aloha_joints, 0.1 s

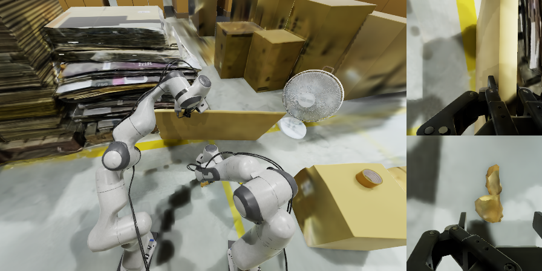R joints 26 6 3 -140 0 147 -80, 421 -66 102, 0 0 -100, -95 -31 0, 82. L joints 24 51 -100 -70 86 65 35, 654 119 488, 33 38 -86, 91 10 40, 19. Camera -121 -48 1152, 67 4 -75, 9 -100 3
[0.424, 0.899, -1.743, -1.223, 1.508, 1.142, 0.602, 0.22, 0.462, 0.105, 0.053, -2.451, -0.004, 2.572, -1.389, 0.94]

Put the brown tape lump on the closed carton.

[0.424, 0.899, -1.743, -1.223, 1.508, 1.142, 0.602, 0.00, 0.463, 0.176, 0.050, -2.451, -0.012, 2.643, -1.376, 0.94]
